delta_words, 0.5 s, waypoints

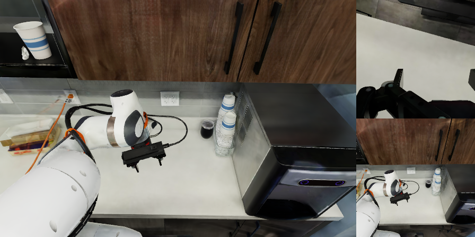R -103 675 433, 17 98 -13, -96 13 -25, 89. Camera 1004, 1 68 73, 100 -2 0

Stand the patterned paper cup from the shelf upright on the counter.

R left 91 up 95 away 39 tipaway 3 ccw 36 tipright 16
